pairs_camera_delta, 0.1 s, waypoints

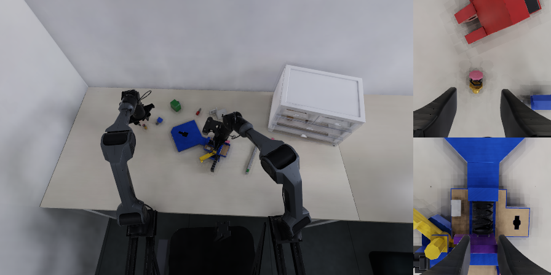R 51 12 1024, -22 36 91, 38 -83 42, 24. L -328 -85 1093, -6 37 93, 74 -60 29, 39. Camera 992, -1 -46 -89

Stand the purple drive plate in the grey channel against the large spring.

R: position x=+0 y=+5 z=+7 rotation rx=+0.0 ry=-0.1 rz=+0.3 grip=-12 | L: position x=+0 y=+0 z=+0 rotation rx=-0.4 ry=+0.2 rz=+0.2 grip=+1
